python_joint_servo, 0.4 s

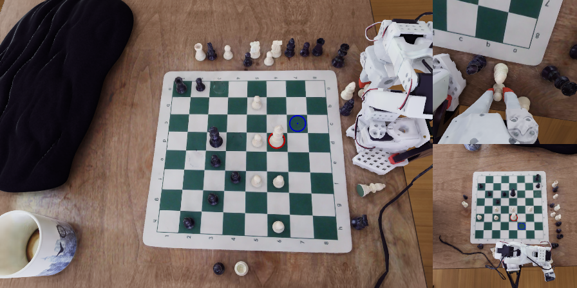R joints 100 -34 60 64 19, -22 -119 27, -1 1 -100, 10 -99 -1, 10. Camera 226 196 575, 7 -36 -93, -99 5 -9
arm.servo_j([1.745, -0.591, 1.046, 1.125, 0.328])
arm.gripper.move(0.010)

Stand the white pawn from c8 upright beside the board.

arm.servo_j([1.756, -0.626, 1.070, 1.142, 0.328])
arm.gripper.move(0.029)
